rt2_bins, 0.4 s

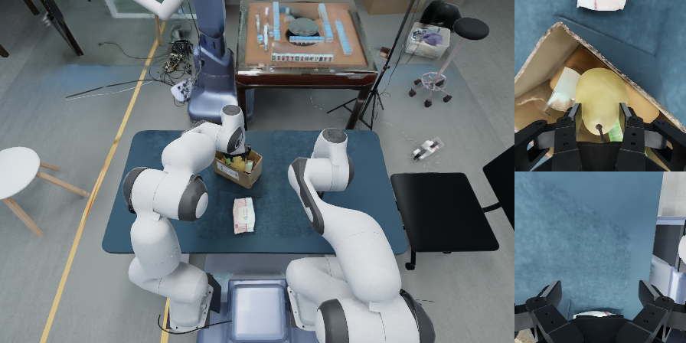R 327 -251 304, 0 1 -100, -100 -1 0, 85. L 558 60 169, 0 0 -100, -16 99 0, 40. Camera -149 -33 1235, 51 0 -86, -1 -100 0

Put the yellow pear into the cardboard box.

0 128 128 128 128 128 128 0 123 129 136 128 129 127 194
